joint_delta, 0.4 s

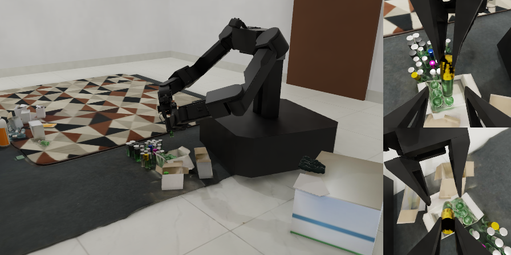R joints -41 25 57 -73 -51 40 44, 445 -24 259, 7 69 -72, 96 -23 -13, 17. L joints 51 -27 -77 64 37 -48 -5, 447 26 245, 0 -82 -58, -100 0 -1, 49. Camera 954 1681 879, -33 -88 -34, -94 35 0

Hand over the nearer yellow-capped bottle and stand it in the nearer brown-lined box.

R500500500500500500500494 L490537493472481516513485
